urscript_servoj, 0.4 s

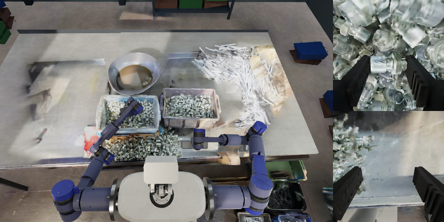R joints -28 71 19 -125 45 114 88, 365 -186 125, 43 -1 -90, -1 -100 1, 49. L joints 31 96 -45 -65 -25 107 -62, 608 215 69, 21 9 -97, 33 -94 -1, 33. Camera -125 -7 1334, 52 -2 -85, -2 -100 1
servoj([-0.4867, 1.2459, 0.3372, -2.1853, 0.7836, 1.9930, 1.5349]) # right
rq_move(104) # right
servoj([0.5351, 1.6787, -0.7842, -1.1278, -0.4323, 1.8624, -1.0887]) # left
rq_move(152) # left

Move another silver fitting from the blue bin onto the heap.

rq_move(102) # right
servoj([0.5010, 1.6856, -0.8141, -1.2223, -0.4514, 1.9860, -1.1188]) # left
rq_move(255) # left
